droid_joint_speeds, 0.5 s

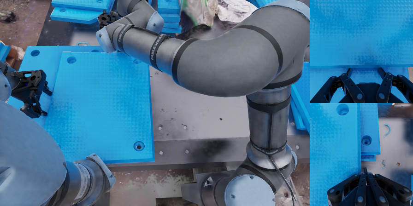R joints -55 -127 -80 -55 103 -51, 644 84 80, -3 26 -97, 100 -5 -4, 0. L joints -52 -88 -127 -66 80 131, 386 356 89, -5 -25 -97, -100 4 4, 87. Camera 61 6 753, 41 -9 -91, -10 -99 5

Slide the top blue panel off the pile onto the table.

[-0.05, 0.04, -0.10, 0.05, 0.01, -0.06, 1.00, -0.10, 0.05, -0.05, 0.02, -0.02, -0.10, 0.00]
